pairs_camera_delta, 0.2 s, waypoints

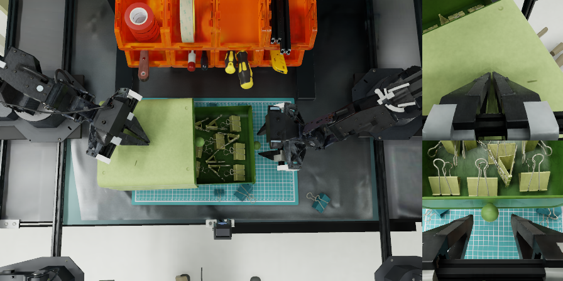R 126 5 891, -62 16 77, -2 -98 19, 43. L -142 1 783, 68 42 61, -40 90 -17, 0. Camera 1008, 0 -18 -98

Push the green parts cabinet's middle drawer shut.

R: position x=+1 y=+2 z=+6 rotation rx=+0.6 ry=+0.7 rz=-0.6 grip=+1 | L: position x=-4 y=+1 z=+10 rotation rx=+1.0 ry=-1.5 rz=+0.3
